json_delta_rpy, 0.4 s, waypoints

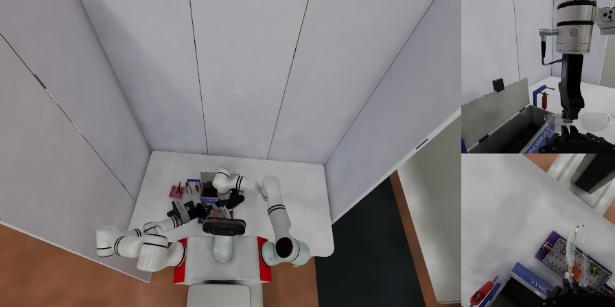R 315 6 149, 0 0 -100, -55 83 0, 4. L 293 72 174, 49 -81 -33, -86 -51 -1, 6. Camera -186 -14 1447, 54 -1 -84, 0 -100 1

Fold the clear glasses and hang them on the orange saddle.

{"right": {"position": {"x": 0.1, "y": 0.0, "z": 0.0}, "grip": 0.00}, "left": {"position": {"x": 36.2, "y": 34.3, "z": -10.3}, "rotation": {"roll": -2.5, "pitch": -1.8, "yaw": 11.6}, "grip": 0.45}}
